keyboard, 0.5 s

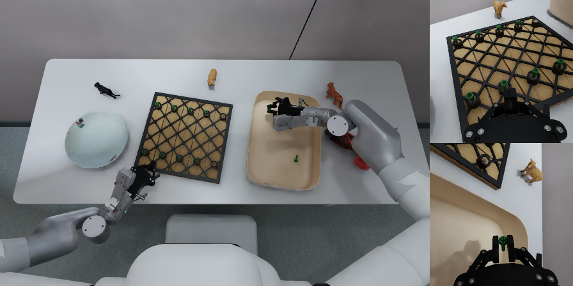R 209 806 398, -63 62 46, -11 -66 75, 12. L -199 833 203, 48 31 82, 87 0 -50, 0. Camera 909, 1 95 32, 100 -1 0

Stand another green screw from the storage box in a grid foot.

R> a75 r19 w11 k3 e27 j28 x4
